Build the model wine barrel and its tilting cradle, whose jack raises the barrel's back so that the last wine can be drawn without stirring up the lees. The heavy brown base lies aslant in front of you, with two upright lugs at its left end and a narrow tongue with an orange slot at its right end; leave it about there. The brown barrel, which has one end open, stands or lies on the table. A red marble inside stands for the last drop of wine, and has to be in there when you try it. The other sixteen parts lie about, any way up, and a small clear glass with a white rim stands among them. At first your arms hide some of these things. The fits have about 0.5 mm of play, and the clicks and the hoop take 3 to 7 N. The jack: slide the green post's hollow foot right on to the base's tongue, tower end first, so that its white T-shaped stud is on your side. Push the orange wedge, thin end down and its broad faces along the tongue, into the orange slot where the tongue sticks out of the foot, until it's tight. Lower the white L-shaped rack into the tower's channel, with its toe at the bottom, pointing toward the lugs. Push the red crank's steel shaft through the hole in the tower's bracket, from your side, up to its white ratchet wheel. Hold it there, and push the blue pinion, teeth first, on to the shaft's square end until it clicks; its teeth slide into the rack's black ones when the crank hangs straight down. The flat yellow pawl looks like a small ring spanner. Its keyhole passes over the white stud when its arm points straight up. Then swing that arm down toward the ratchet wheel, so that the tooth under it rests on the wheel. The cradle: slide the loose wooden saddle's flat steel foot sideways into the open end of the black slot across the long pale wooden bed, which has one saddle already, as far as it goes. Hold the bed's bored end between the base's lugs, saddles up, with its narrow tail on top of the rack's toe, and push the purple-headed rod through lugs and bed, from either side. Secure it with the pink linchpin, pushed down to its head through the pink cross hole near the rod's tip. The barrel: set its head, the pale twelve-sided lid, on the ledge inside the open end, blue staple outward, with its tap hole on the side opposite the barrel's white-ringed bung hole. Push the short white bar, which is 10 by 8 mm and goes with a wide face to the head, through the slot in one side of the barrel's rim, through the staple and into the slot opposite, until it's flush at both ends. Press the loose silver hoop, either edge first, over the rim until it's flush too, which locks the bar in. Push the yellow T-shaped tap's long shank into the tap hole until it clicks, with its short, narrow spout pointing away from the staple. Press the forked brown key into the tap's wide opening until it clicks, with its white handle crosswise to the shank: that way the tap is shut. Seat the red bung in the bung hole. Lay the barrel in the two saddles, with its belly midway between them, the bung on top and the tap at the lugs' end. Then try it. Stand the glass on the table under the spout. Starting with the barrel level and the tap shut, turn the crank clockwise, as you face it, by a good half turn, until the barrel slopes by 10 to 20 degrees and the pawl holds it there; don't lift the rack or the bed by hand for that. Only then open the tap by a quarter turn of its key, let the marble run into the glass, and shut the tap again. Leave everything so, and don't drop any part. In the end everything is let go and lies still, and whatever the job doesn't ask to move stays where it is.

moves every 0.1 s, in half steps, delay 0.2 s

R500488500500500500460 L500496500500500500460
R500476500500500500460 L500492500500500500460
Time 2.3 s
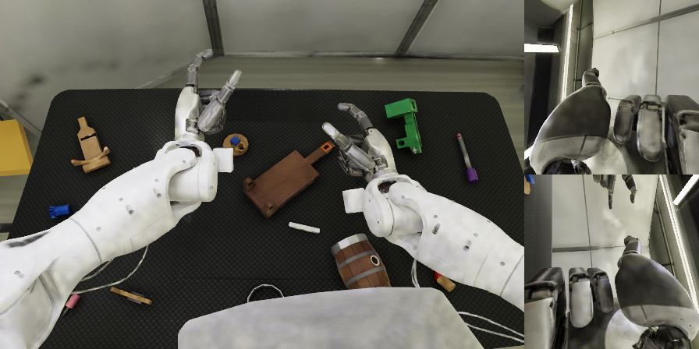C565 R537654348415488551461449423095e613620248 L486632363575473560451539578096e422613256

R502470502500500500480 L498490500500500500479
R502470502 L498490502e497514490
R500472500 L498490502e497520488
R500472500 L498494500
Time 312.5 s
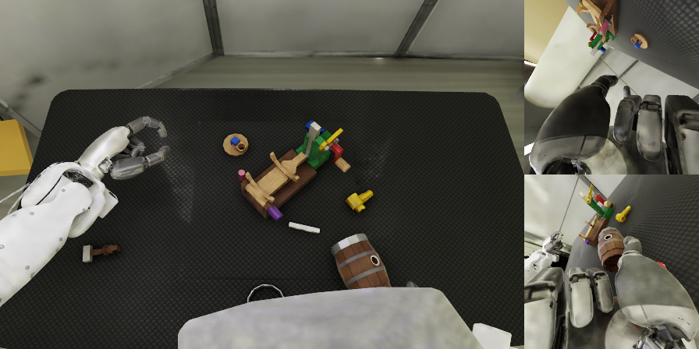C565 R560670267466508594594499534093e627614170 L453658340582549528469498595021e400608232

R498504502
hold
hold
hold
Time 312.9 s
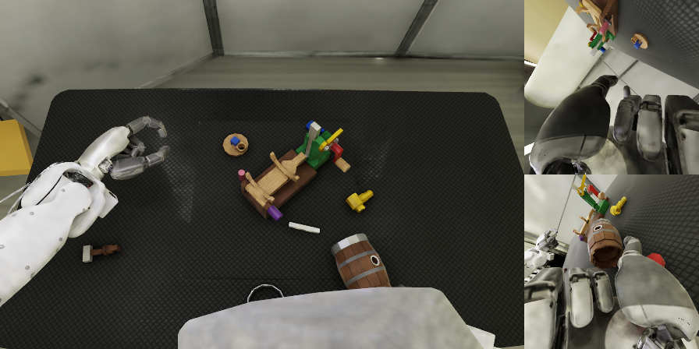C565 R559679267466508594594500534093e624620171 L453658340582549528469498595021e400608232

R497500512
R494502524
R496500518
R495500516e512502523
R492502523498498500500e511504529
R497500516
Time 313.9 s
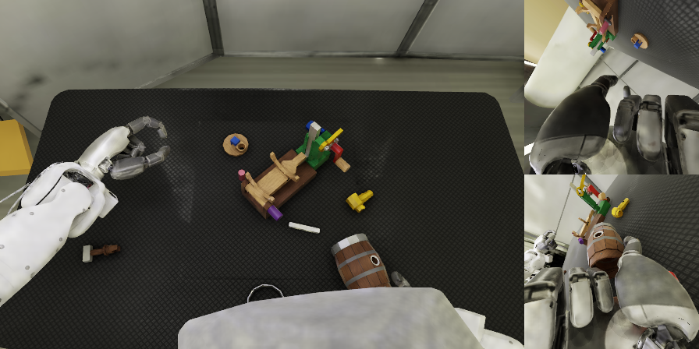C565 R556679274465509593594500535093e625624176 L453658340582549528469498595021e400608232

R498502504500500500490e511494515
R500504500500500500490
R500504498500502500488
R500502498500502500494
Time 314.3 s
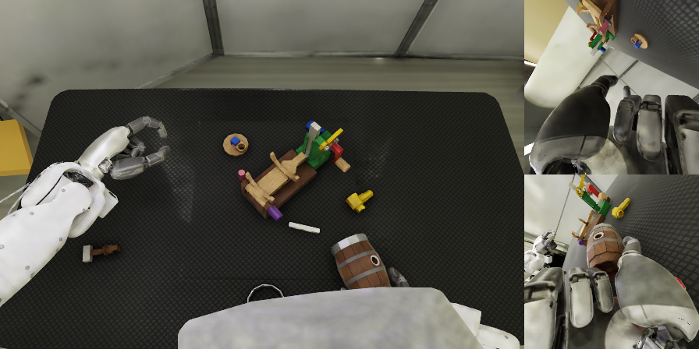C565 R556680275465509593594500535090e625624179 L453658340582549528469498595021e400608232

R502502498500500500460
R502502500500500500460e509492511
R502500500500500500460e509492511
R502500500500500498460
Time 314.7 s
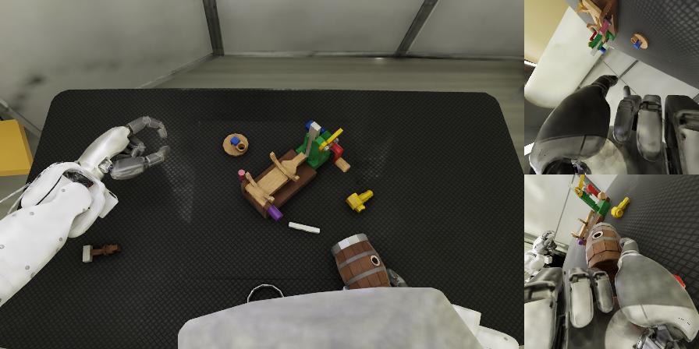C565 R556680275466509594594500534079e625625178 L453658340582549528469498595021e400608232

R500490500500500500460
R500480500
R500438500484500495490
R500402500471500489490
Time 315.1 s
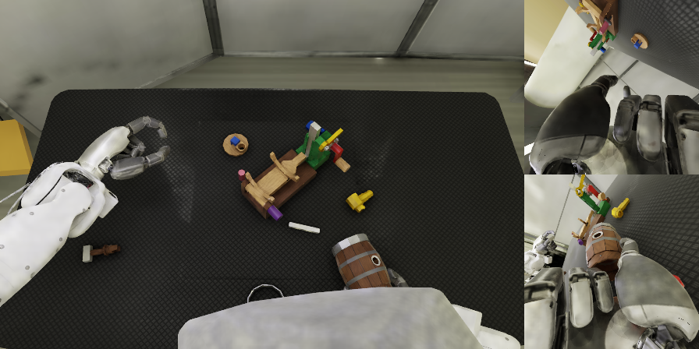C565 R556680275466509594594500534079e626623179 L453658340582549528469498595021e400608232

R496438496483498492490
R496488496494498497490
hold
hold
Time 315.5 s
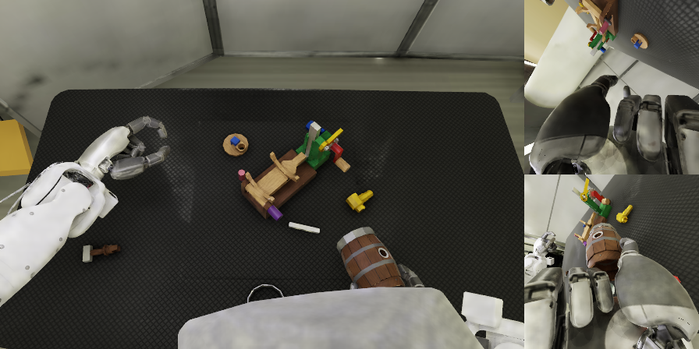C565 R556666275467522592594500534079e632613179 L453658340582549528469498595021e400608232

hold
hold
hold
hold
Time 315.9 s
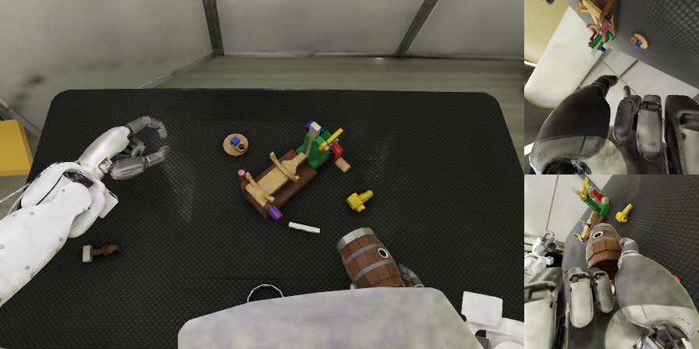C565 R556666275467523591594500534079e632612180 L453658340582549528469498595022e400608232

hold
L453480504502488498500e487484485
L367442502505466494500e464452453
L348434499505462494500e463444447
L420466497502480498500e482470472
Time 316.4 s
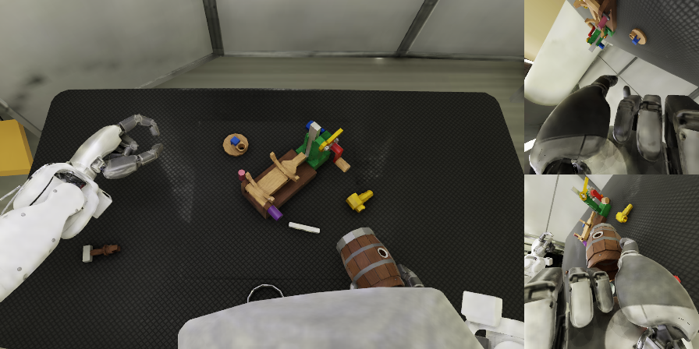C565 R556666275467523591594500534078e632612180 L449656340582548531466498594022e399607231

L486492499
hold
hold
hold
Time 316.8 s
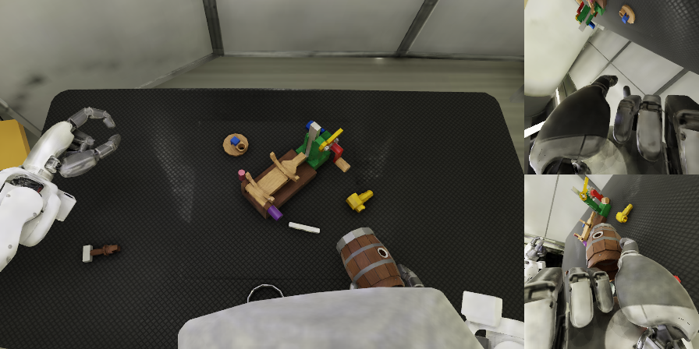C565 R556666275467523591594500534078e632612180 L430648340577545546450497587022e394600224

R500494496502498502490e497500490
R508480483506498505490e489496467
R519468466506498505490e477486438
R532468453504498500490e469474421
R543474446502498496490e467462419
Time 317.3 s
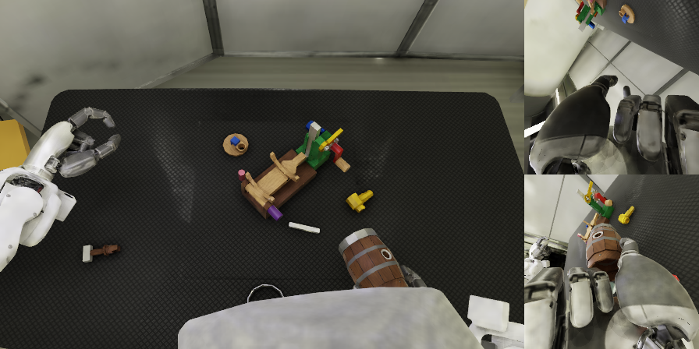C565 R557663273465519592593501535078e630611175 L430648340577545546450497587022e394600224

R545484448499498494490e470458431
R531492463497498494490e480468458
R514498483e491486483
R502500496
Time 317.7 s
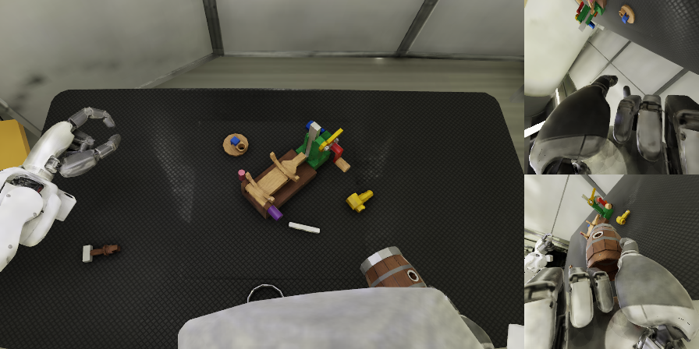C565 R565658263464519591593497537078e625605161 L430648340577545546450497587022e394600224

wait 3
Re500500500
R500502500500498496490e502500502
R498504502503496492490e504502504
R498506502505494490490e505502508
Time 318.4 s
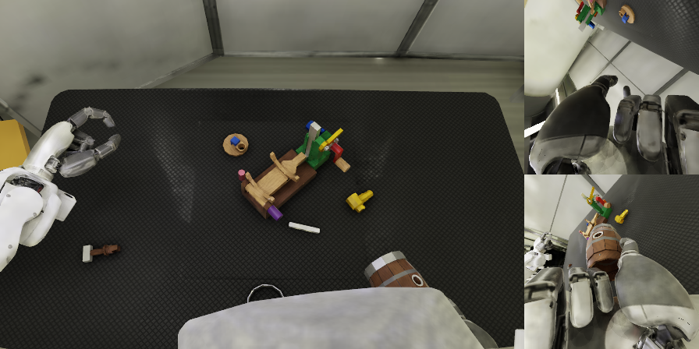C565 R566658261464520591593497538078e624603159 L430648340577545546450497587022e394600224

R498508504507492487490e507502511
R497510506509490485490e509504513
R499510508510488481490e509504515
R499510508512488477490e511502517
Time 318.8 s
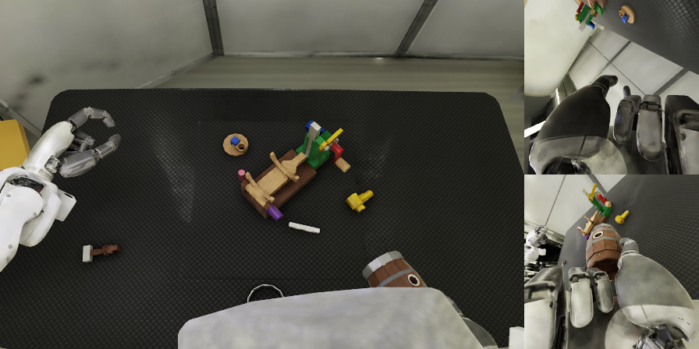C565 R566659262461520590590489541078e625604160 L430648340577545546450497587022e394600224

R499512510514486475490e512502519
R501512512516484473490e514504521
R503510516519482472490e514502523
R502510518519482470490e516502525
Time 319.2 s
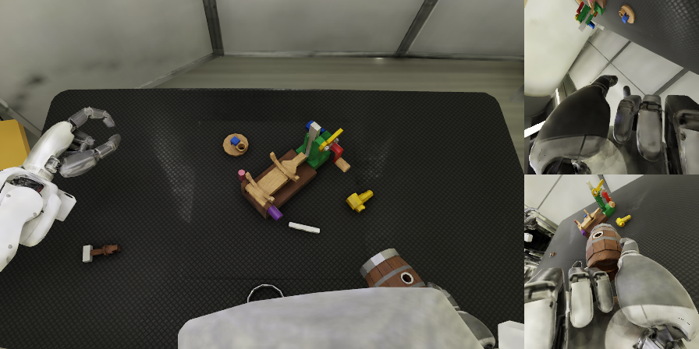C565 R566662264455519587582468548078e627604165 L430648340577545546450497587022e394600224

R504510520523482466490e516502527
R506508525525480464490e515500529
R508504529525478462490e515500531
R509500533529478462490e515498533
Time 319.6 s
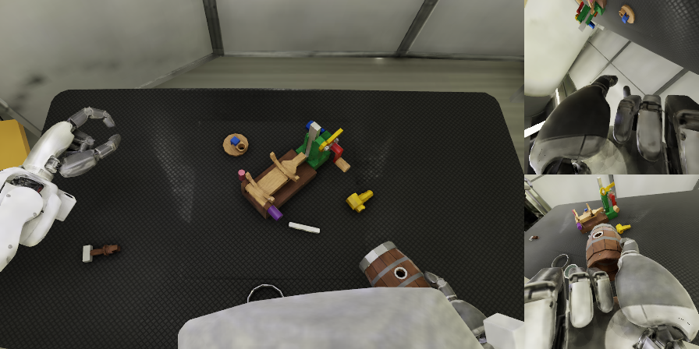C565 R566664267449517584567446552078e630605169 L430648340577545546450497587022e394600224

R511498535532476461490e515496533
R511494539534476459490e515494535
R508488543536476459490e515494537
R508484545538474457490e515492537
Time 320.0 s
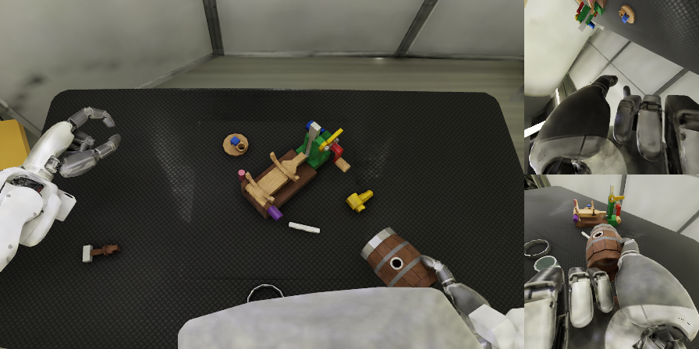C565 R568664273440516578539420547078e633604176 L430648340577545546450497587022e394600224

R508478547540474457490e515490539
R504470549540474457490e513486539
R502464550542472456490e512486541
R498460550546472454490e510484541
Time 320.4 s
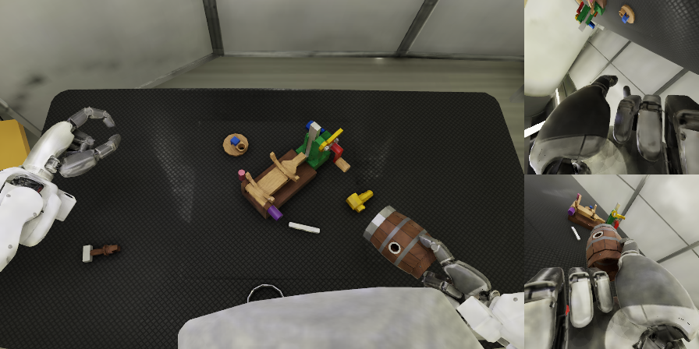C565 R570660284429516569499402522078e637602185 L430648340577545546450497587022e394600224

R494454548546470456490e510482541
R488448547546468456490e508480541
R484446545548470456490e508478541
R480442540550468456490e507474539
